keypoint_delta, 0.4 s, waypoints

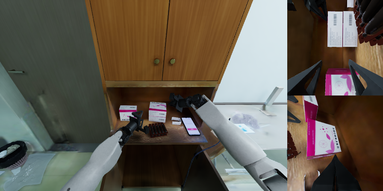R 187 458 639, -61 53 59, 32 -52 79, 0. L -12 505 568, 53 0 85, 1 100 -1, 73. Base. Camera 582, 0 51 86, 100 0 0

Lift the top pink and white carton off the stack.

R505501500502500502502499502 L505501503500504501502495499 B500500500
